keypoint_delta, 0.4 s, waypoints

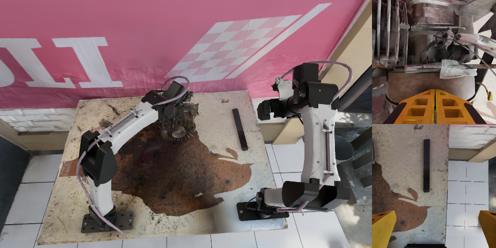R 315 597 453, -3 89 46, 100 -1 8, 94. L -64 721 538, 9 86 50, 97 -19 15, 0. Camera 917, -2 83 56, 100 2 0

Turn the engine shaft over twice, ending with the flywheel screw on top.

R500500500500500500500500500 L523535502514505485514507485
